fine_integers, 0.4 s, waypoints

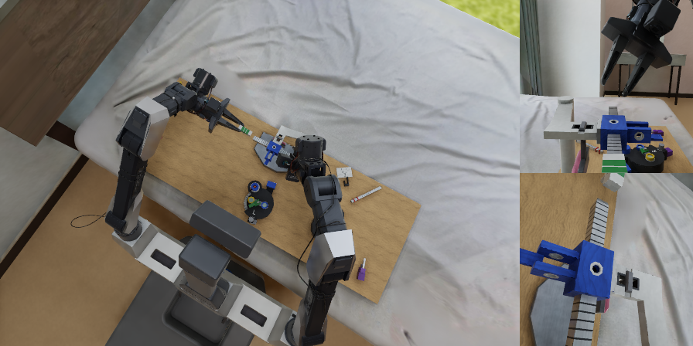R 431 -38 334, 41 42 -81, 85 15 51, 34. L 433 153 317, 3 -98 -21, -100 -4 3, 15. Camera 148 -81 1229, 20 11 -97, 49 -87 0
43124,-3780,33439,17659,23186,9413,3353,43333,15291,31727,14004,-13238,11047,1471

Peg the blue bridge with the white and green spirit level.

43136,-3780,33458,17657,23171,9436,3214,43397,9193,36088,13308,-12850,11840,0
